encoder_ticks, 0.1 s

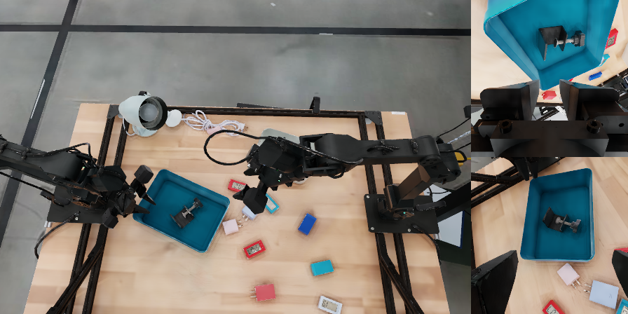R joints 5 96 94 -44 2 29, -22 2 287, 0 70 -72, 90 -32 -30, 72. L joints -12 31 27 -45 0 32, -45 265 145, -15 -64 -76, 73 -58 35, 25. Camera -302 10 1039, 42 2 -91, 3 -100 0
2103,3146,3120,1545,2076,2372,72,1913,2396,2352,1537,2053,2413,25

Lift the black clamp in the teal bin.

2103,3146,3120,1545,2076,2372,72,1916,2439,2362,1553,2054,2416,25
